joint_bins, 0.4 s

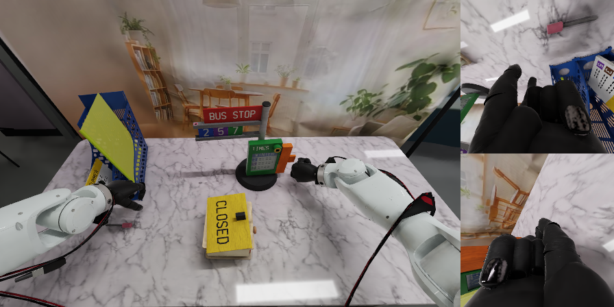R joints -49 -52 38 -49 -148 -3 -41, 616 -302 61, 59 -25 -77, -29 -95 10, 1, tips 27 -132 189, 23 -145 188, -3 -121 122, 12 -123 89, 27 -118 103. L joints 62 -16 -30 -105 13 17 -12, 432 296 95, 0 -49 -87, 91 36 -20, 29, tips -14 117 217, -20 155 200, -22 118 121, -8 119 114, 8 117 107. Camera 90 -12 704, 68 0 -73, 0 -100 0

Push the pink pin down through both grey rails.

128 128 128 128 128 128 128 2 128 128 128 128 128 128 128 128 128 128 128 128 128 128 128 123 130 142 127 182 113 117 75 128 128 128 128 128 128 128 128 128 128 128 128 128 128 128
